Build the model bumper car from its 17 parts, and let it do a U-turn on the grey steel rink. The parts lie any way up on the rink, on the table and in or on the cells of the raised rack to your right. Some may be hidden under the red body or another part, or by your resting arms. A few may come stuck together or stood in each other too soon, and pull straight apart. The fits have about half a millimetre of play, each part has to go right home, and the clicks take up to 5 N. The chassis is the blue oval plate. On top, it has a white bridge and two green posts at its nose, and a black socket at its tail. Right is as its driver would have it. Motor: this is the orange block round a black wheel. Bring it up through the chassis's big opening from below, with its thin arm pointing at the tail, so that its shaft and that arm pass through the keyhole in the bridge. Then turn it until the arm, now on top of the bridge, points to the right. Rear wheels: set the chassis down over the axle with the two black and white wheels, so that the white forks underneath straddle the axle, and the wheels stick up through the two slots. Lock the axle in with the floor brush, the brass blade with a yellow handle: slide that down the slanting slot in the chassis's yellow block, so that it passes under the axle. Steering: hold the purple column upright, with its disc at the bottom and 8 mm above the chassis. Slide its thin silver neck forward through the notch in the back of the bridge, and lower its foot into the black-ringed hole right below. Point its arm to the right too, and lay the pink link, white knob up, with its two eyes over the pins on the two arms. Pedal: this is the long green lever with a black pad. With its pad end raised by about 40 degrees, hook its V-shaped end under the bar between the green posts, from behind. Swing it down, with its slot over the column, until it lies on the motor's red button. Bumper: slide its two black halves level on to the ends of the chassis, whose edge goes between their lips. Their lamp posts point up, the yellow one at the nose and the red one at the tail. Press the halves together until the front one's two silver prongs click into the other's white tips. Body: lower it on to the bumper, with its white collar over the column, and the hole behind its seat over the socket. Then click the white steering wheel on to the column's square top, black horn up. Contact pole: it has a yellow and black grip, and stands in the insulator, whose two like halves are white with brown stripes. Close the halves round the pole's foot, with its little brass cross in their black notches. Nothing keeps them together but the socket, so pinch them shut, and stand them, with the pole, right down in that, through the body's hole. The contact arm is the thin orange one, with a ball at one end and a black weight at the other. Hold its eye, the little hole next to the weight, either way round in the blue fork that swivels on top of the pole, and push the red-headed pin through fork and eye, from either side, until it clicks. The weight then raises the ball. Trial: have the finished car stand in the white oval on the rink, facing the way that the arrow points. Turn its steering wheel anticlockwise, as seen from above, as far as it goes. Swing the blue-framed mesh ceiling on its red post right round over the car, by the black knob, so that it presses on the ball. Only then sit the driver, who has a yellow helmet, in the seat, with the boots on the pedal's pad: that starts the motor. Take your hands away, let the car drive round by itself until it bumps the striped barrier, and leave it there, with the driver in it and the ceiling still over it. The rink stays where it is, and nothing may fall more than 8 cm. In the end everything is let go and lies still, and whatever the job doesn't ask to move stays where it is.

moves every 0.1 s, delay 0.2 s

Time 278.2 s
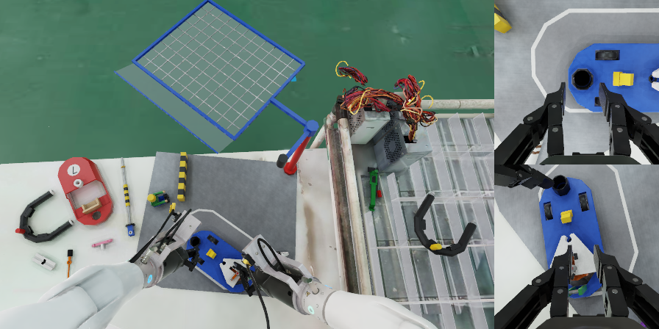C570 R510706258450582529572521566024e603601196 L473715270521594529582499442037e425580211

R536501496494509501506e519502483
R537503495494509501500e518503483
R536508493494511500500
R536512494494512500500
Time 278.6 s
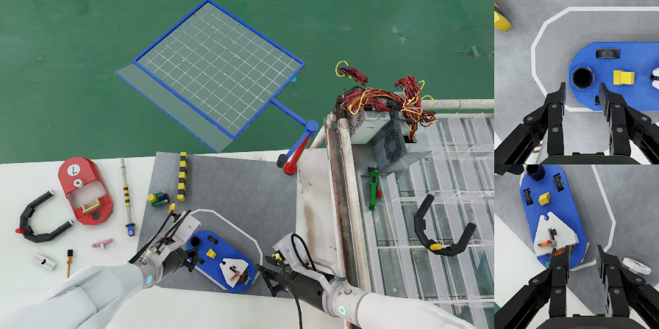C570 R524706256452583528578527556029e610600190 L472715270521594528582499442037e424580211

R534513493495509500500
R528516495495510500500 Le496506498
R519517497495510500500 Le495506498
R513517497496508500500
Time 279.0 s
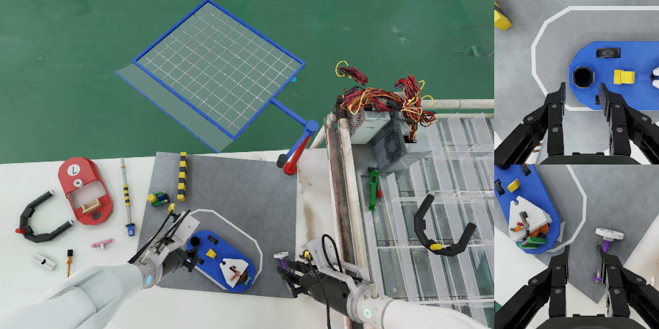C570 R537710254456585529586531540029e615600185 L472715270521594528582499442037e424581211

R512515497497506500500
R508510498498504500500
R503510499
R499510500499501500500
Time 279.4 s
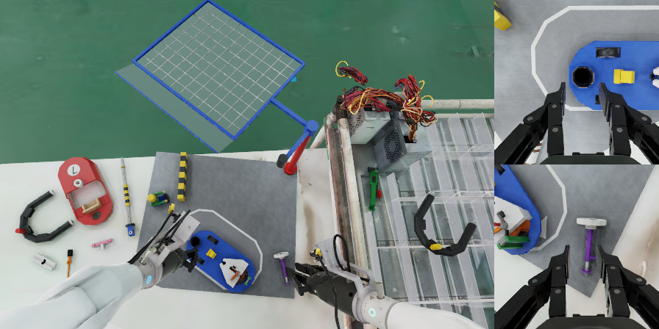C570 R542715254458586529589533531029e615602184 L472715270521594528582499442037e423582210

R498510499
R497509499499501500500
R497509499
R497509499499501500500 Le496505498
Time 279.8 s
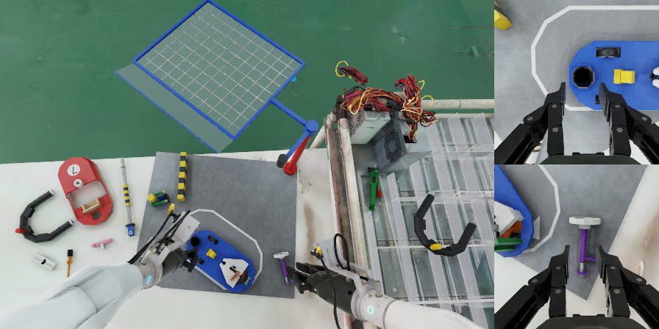C570 R542718254459586529590533529029e614603184 L472715270521594528582499442037e423582210

R498508499 Le496506498
R499505499
R500503498
R499502498
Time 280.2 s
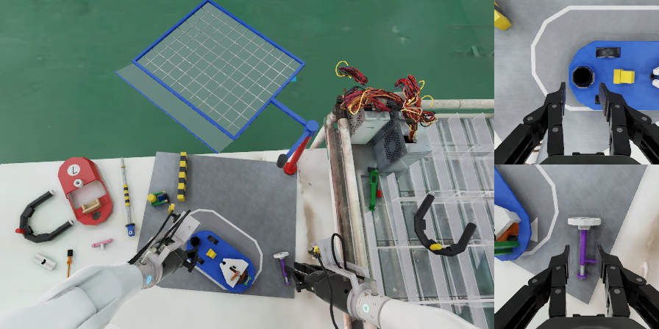C570 R541721255459587529590533528029e613605185 L472716270521594528582499442037e422583210

R498502498
R499502498
R499502498
R499502498
R499501498
R499501498
R499501499
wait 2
R499501499
R499501499
R499501499
R499501498
R496509501497501501492
R493516505494501501492
R490517504495501501494
R487515503
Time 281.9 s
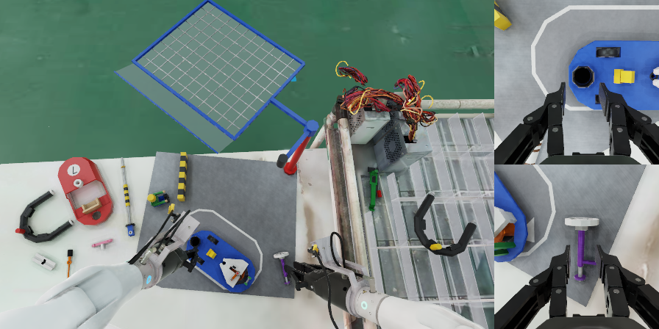C570 R541724256459588526590534526023e610607187 L472716270521594528582499442037e422583210

R492512500
R495505502
R496502502
R497503501
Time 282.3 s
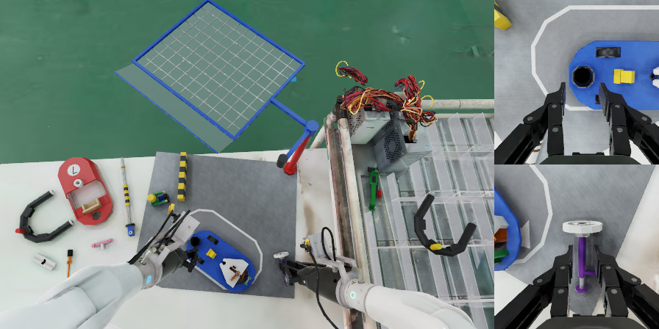C570 R538729257459588524590535525022e606610190 L472716270521594528582499442037e422583210

R498503500500500500479
R498501501500500500479
R499500501500500501488
R500500500500500500493
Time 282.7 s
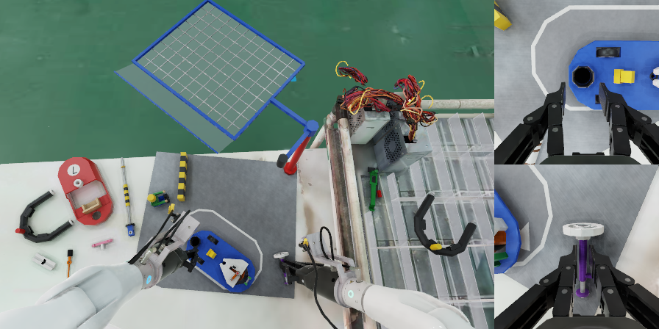C570 R537730257459588524590535525008e605611190 L472716270521594528582499442037e422583210

R500500499499501500493
R500500499500500500493
R501495500
R501489500
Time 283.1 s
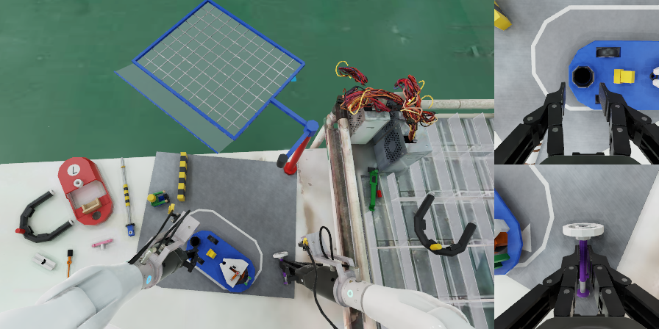C570 R537730257458587524590536525008e605610190 L472716270521594528582499442037e422583210

R503479502
R503472502
R503482503
R503495501
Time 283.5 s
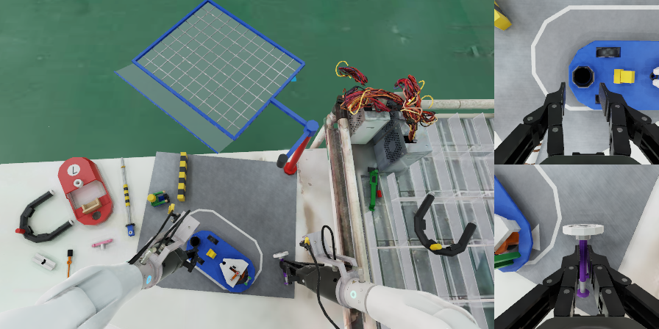C570 R536722257458587525590537525008e607607190 L472716270521594528582499442037e422583210

R503502498
R502501499
R502501499
R502501499
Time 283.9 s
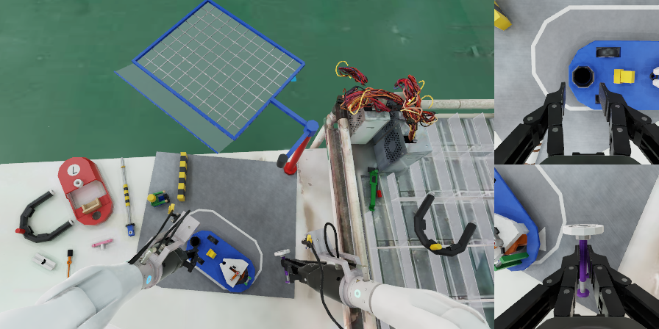C570 R537720258458587525590536525008e608605189 L472716270521594528582499442037e421583209

R502501499
R502501499
R502501499
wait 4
R493493496504493502493 L508491495497495496500
R486486493508486504493 L516482490493490491500
R483481493509486506493 L521477489492487489506
R483480495510487506493 L519478489492486490506
R483481494510487506493 L519478487491488490509
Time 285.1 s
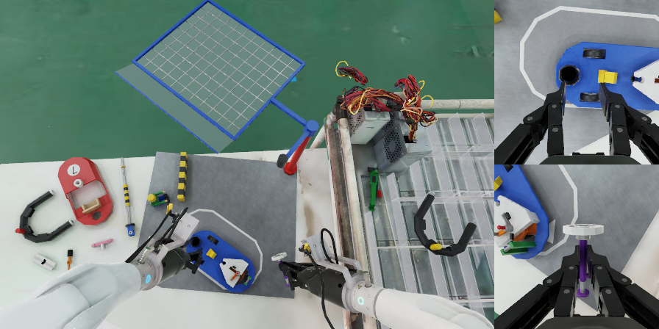C570 R533717255451583525583536543008e611607186 L477710266527593524587487453039e420581209

R483481494510487507493 L520478487490488490507
R483480493510487507493 L518478489490487491509
R483481492510488506493 L519477489490487491507
R483481493511488506493 L519477488490488491509
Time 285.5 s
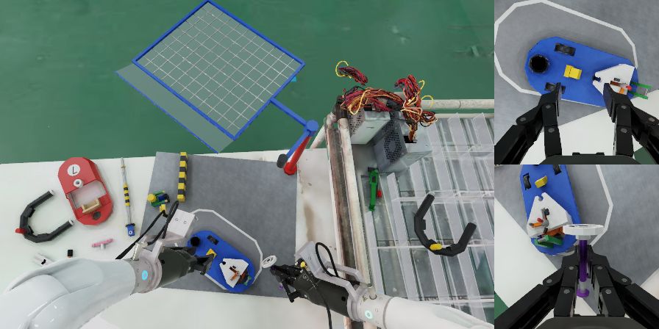C570 R527709252439575526568533566008e614610181 L485701261535592516591470472049e418579208

R483481492512487506493 L519478488489488491506
R483481492511489506493 L520478489489488492508
R483480493512489507493 L520477489489488492506
R483480493513489507493 L521477488488489492507e502500501
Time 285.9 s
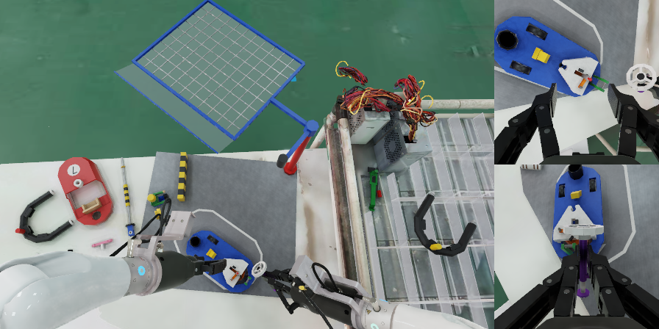C570 R520702248429566526552523582008e615614176 L492693256544589509590456495059e418577208

R483481493512490507493 L520478488488489492500
R488487495507494504493 L518482489489491494500
R494495499 L514487490492494496500
R498497502 L512489494494495497500
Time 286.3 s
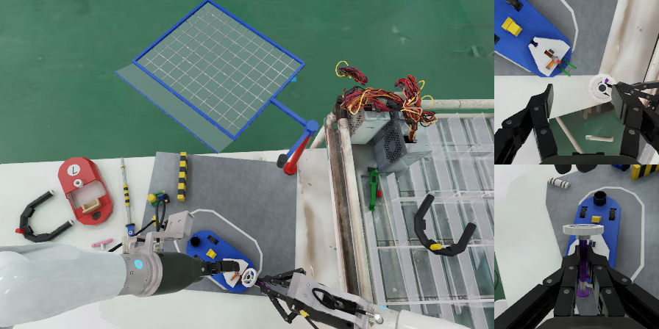C570 R514696245421557525538512592008e615617173 L499684251552586502584449517065e418577208

R500499503 L510491495495496497500
R499499502 L508493497497497498500
R499498502 L507497498498498499500
R499498502 L508501498498499499500
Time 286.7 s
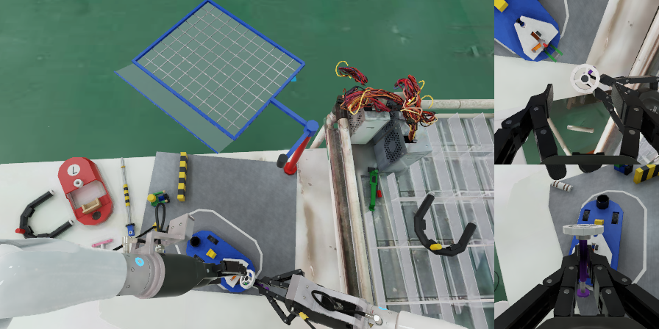C570 R514696245421556525538512592008e615618173 L503681249554584500581448526065e420576209

R499498502 L508503498
R499498502 L508504496498499499500
R499498502 L507503498
R500499502 L505502498
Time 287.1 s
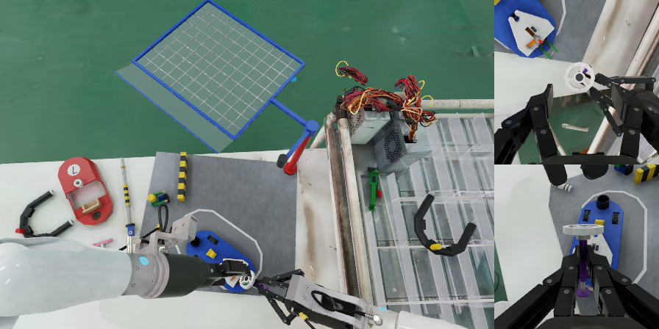C570 R514696245421556525538512592008e615618173 L505681249555583499580448529065e420577209

R500499503 L503500500
R500499503
R499498502
R498497502
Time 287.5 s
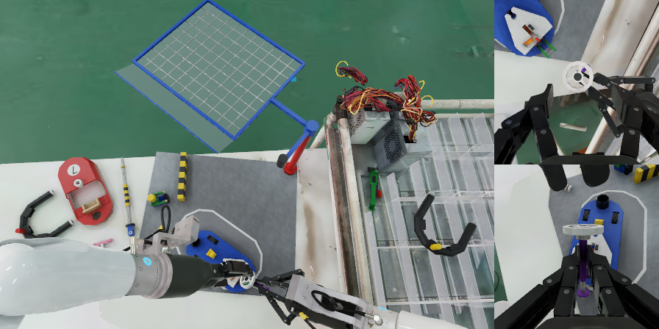C570 R514696245421557525538512592008e615618173 L506682248555583499580447529065e421577209

R498498502
R499498502
R499498502
R499498502
R499498502
R500498503
R500499502
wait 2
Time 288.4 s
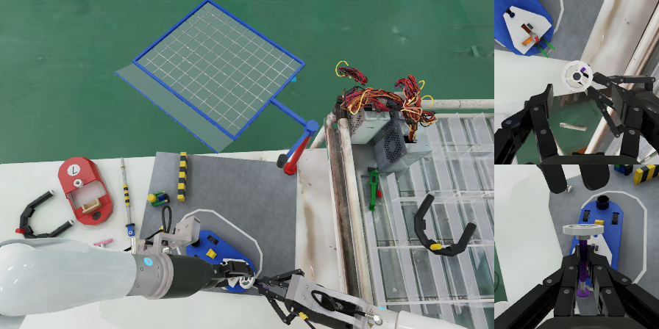C570 R514696245421556525538512592008e615618173 L506682248555583498580447529065e422578210

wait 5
L502504500496495500500
L504509500492491501500
L505513500491490502493
L505513499492490502493
L503509499495494501495
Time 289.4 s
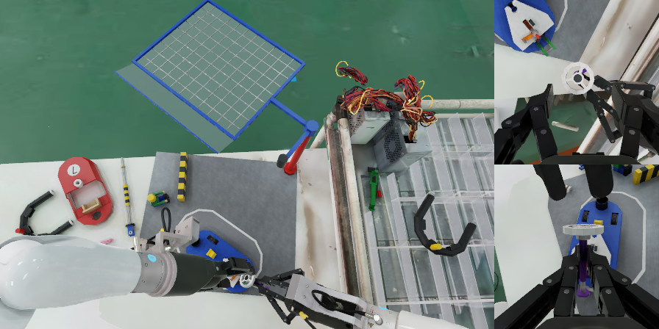C570 R514696245421556525538512592008e615618173 L508685249555584497577451542064e424579211

L503507500498498500500
L504507500
L504508499499499500500
L503507501
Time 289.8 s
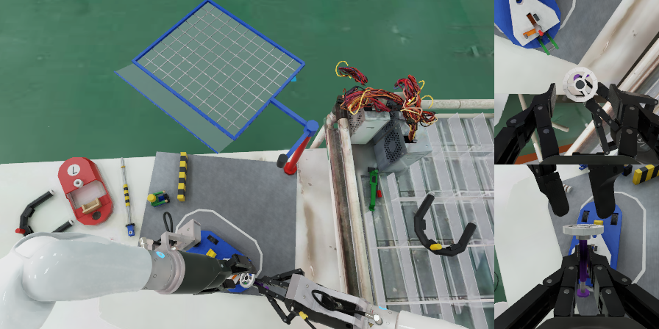C570 R514696245421556525538512592008e615618173 L510688248554584496575454548059e427580212

L501504501
L501503501
L501504501
L501505501
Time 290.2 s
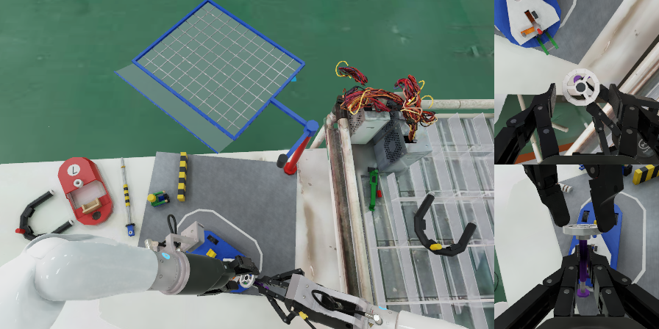C570 R514696245421556525538512592008e615618173 L511690248554584496574454549059e428582212

L501505501
L500503501500499501460
L498502501500500501460
L498501501501501501460
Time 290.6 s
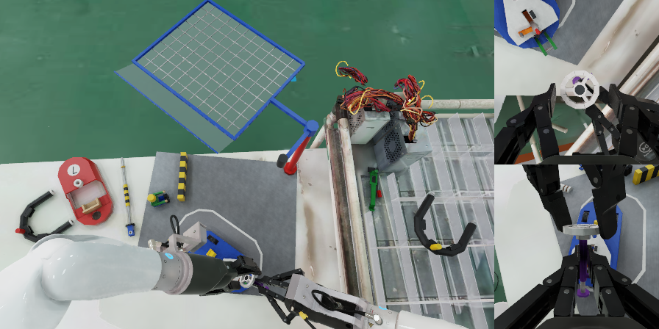C570 R514695245421556525538512592008e615618173 L512691248554584496574455550048e429583212

L500500502500500500460
L499500501500500500460e498504499
L499499501500499500460e497504499
L499499501
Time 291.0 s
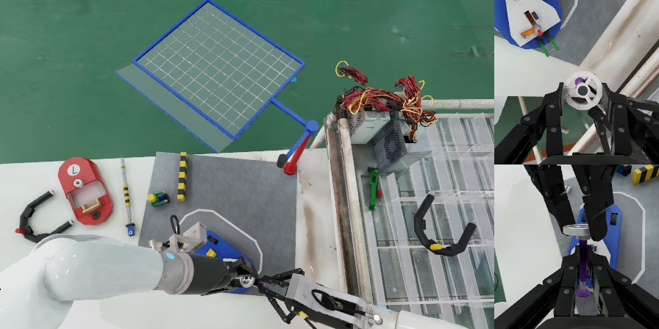C570 R514696246421556525538512592008e615618173 L512691248553584495575455549041e429583212

L500500502
L500500502
hold
hold
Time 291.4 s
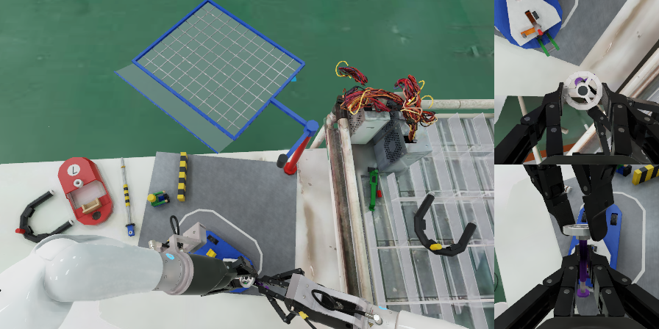C570 R514695246421556525538512592008e615618173 L511691248553584496574455550041e429584212

hold
hold
hold
R500500500500500500516
R500500500500500500516
R500500500500500500513
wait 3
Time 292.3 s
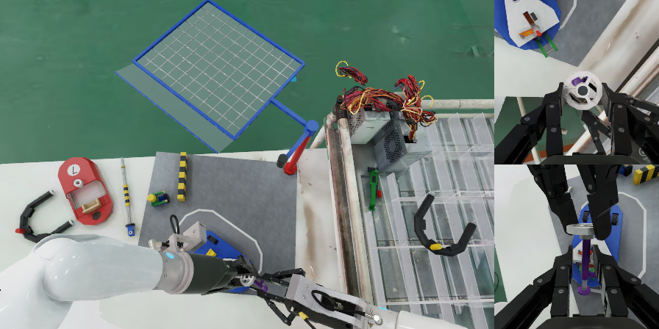C570 R514695245421556525538512592022e615617173 L512691248554584496574455550041e429584212

hold
R506496499
R511492498
R520487495
R525482494
R518489497
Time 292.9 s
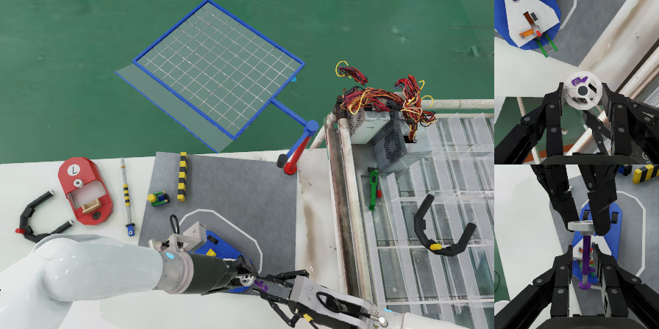C570 R517693244421556525538512592023e617616172 L512691248554584496574455550041e429584212

R507496500
hold
hold
hold
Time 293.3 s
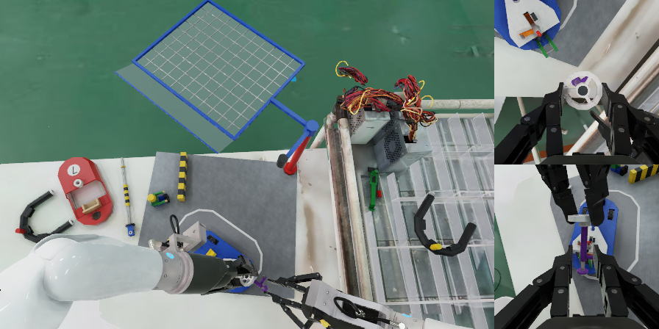C570 R522690243421556525538512592023e619614170 L512691248554584496574455550041e428584212

L497500499505507499490
L495500499509514499490
L495499500510515499490
L496498500510515498490
L495499500510514498490
L494500499509514499490
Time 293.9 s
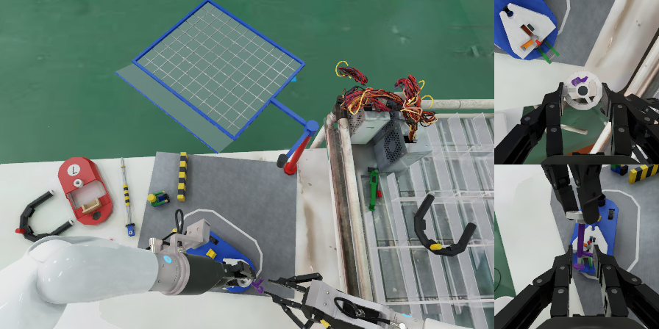C570 R522690243421556525538512592023e619613169 L510691248554584496582448525041e426585211

L495499500510515499490
L495498501510515498490
L494499500510514498490
L494500500509514499490
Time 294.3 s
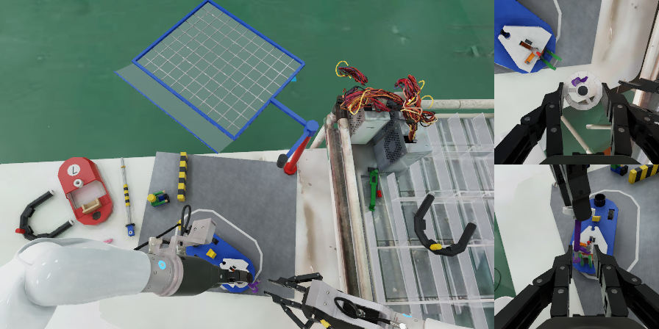C570 R522690243421556525538512592023e619613169 L507691247555583496583445497041e424586210

L495499500510514499490
L496499500510514498490
L495499500510515498490
L494499500510514499490
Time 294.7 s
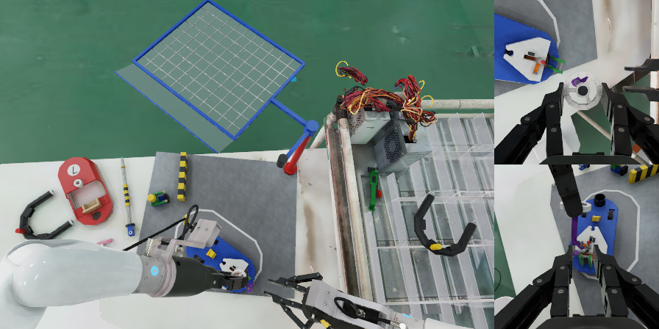C570 R522690243421556525538512592023e619613169 L505691247556583496578445471041e421587209

L495499501510514499490
L495499500510514498490
L494499500510514498490
L493500500510514499490
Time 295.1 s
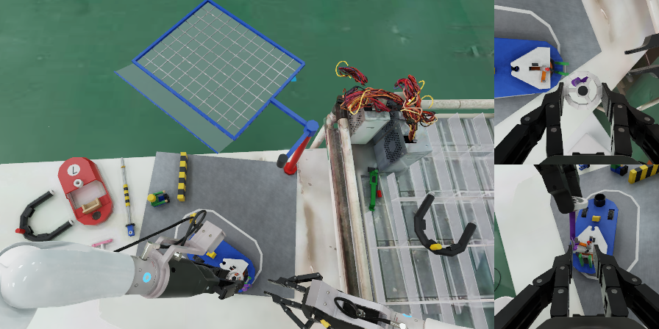C570 R522690243421556525538512592023e619613169 L503691247557582496568450446041e419589208

L495499500510514499490
L495499500511514499490
L494499500511514499490
L494499500510514499490
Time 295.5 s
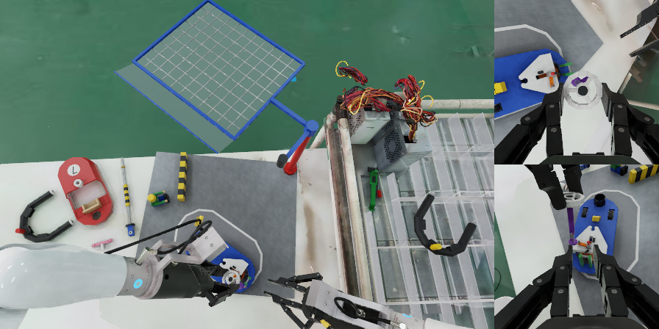C570 R522690243421556525538512592023e619613169 L501691246558582496553460425041e417590207

L495499500510514498490
L494499501510514498490
R488499500505496499500 L493500500510514499490
R477498501510491498500 L495499501511514499490
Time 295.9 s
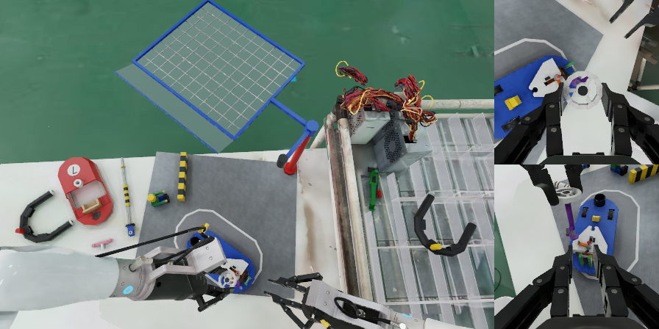C570 R522690243421556525538512592023e619614170 L498691246559581496533472410041e415591205

R471498502513489498508 L495499500511514499490
R472498502513490498508 L495499499510514499490
R483500501507494499505 L497499499506508499490
R485501500506495499500 L497499500505506499490
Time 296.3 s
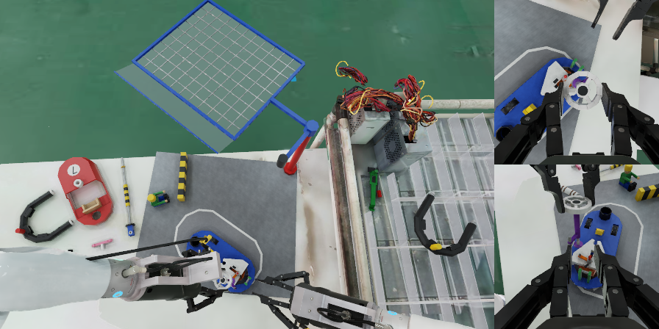C570 R512689244420555524525496597029e616616173 L496690246559581496511487401041e414592204

R484501501508494499500 L496499501507508499490
R482500501508494499500 L497499501506508499490
R489502501504497499500 L498500500503505500490
R492504500502498499500 L499500500503504500490
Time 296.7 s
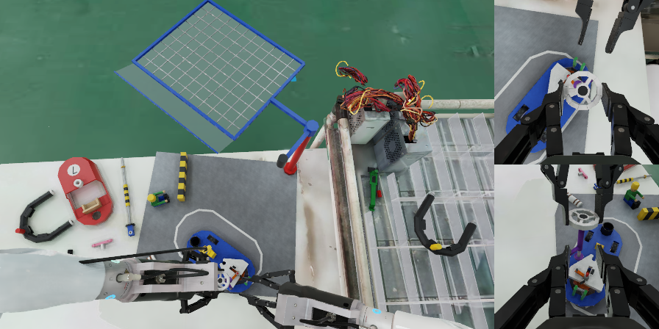C570 R506688244418553522518486597030e614617175 L495690246559580497500496400041e413593203

R492505501 L500499500505506499490e498505497
R492505501502499500500 L499498500505505499490
R493505502 L497500500504505499490
R493506501 L498499501504505499490
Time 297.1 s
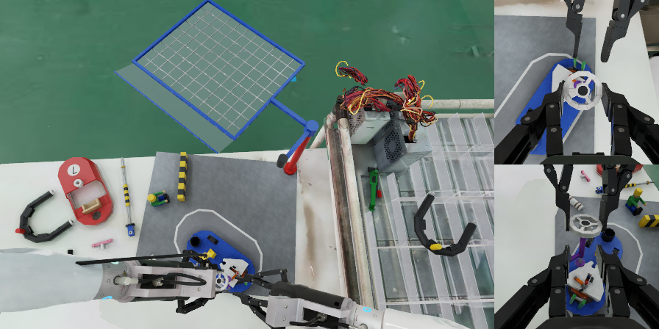C570 R503689244418553522515483597030e612619176 L494690246559580497493501400041e413594203

R495504501500499499500
R498504499 L499498499505507499490
R500502499 L497499499510513499490
R500502499 L497500500506507500490
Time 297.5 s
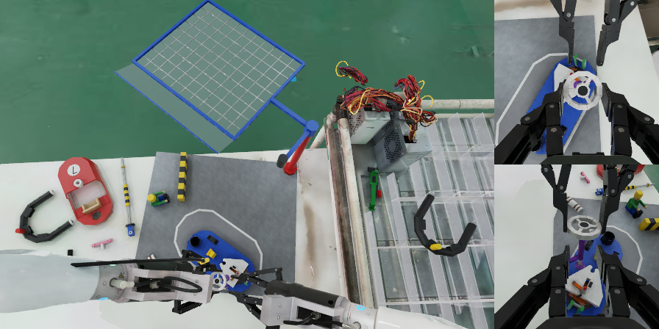C570 R501690245418553522515483597030e611619177 L493690246560580497484508402041e412595202

R500503499
R500503499
R499502498 L500499502
R499502498 L500499502
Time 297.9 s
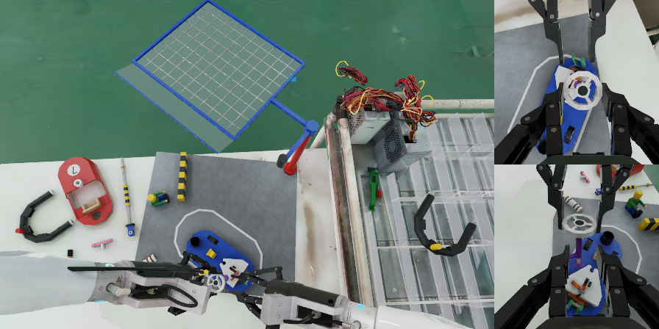C570 R501690245418553522515483597030e611619177 L493690246560580497477513403041e411595202

R500503498
R500503499
R500503499
R500503499
R500503499
R500503499
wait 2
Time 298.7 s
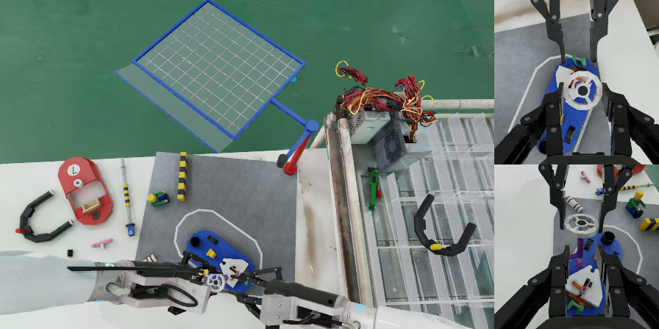C570 R501690245418553522514483597030e610620177 L493690246560580497477513403041e411595202

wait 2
R494505502500501505495
R489508503499501508495
R487507500497501508500
R487501501499500505500
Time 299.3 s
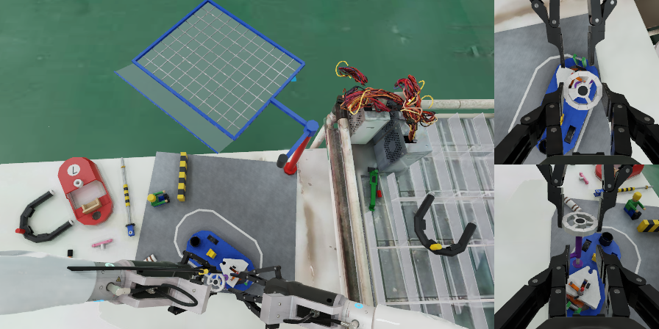C570 R500693245416550522516483597026e608622177 L493690246560580497478513403041e411595202

R489501501
R491501501
R493501502
R495502503
